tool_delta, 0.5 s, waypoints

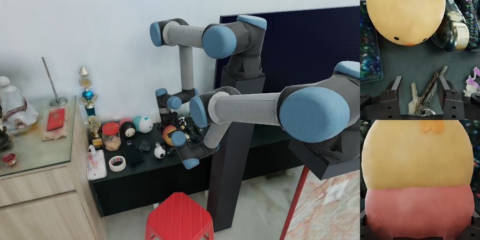R -71 1014 1254, 15 98 -16, -84 5 -53, 85. L 9 1004 1097, 6 78 62, 90 -31 29, 38. Camera 1212, 0 59 81, 100 0 0

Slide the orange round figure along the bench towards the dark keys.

R514502501503505499499 L500500500500500500500
